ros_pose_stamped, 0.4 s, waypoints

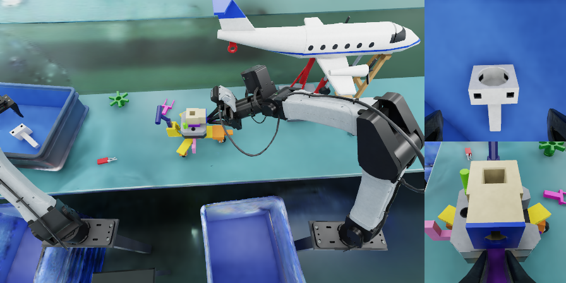R 325 6 136, -1 87 -49, 100 1 0, 14. L 333 699 102, 1 0 -100, 79 -61 1, 82. Camera -85 -3 714, 49 1 -87, 1 -100 -1
right_pose: {position: {x: 0.3253, y: 0.0064, z: 0.1358}, orientation: {x: -0.606, y: -0.615, z: -0.354, w: 0.359}}
right_gripper: {position: 0.0135}
left_pose: {position: {x: 0.3326, y: 0.6993, z: 0.1020}, orientation: {x: 0.898, y: 0.441, z: 0.002, w: 0.004}}
left_gripper: {position: 0.0823}

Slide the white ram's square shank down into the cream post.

right_pose: {position: {x: 0.3253, y: 0.0064, z: 0.1358}, orientation: {x: -0.607, y: -0.615, z: -0.354, w: 0.358}}
right_gripper: {position: 0.0000}
left_pose: {position: {x: 0.3350, y: 0.6997, z: 0.0715}, orientation: {x: 0.897, y: 0.441, z: 0.002, w: 0.002}}
left_gripper: {position: 0.0824}
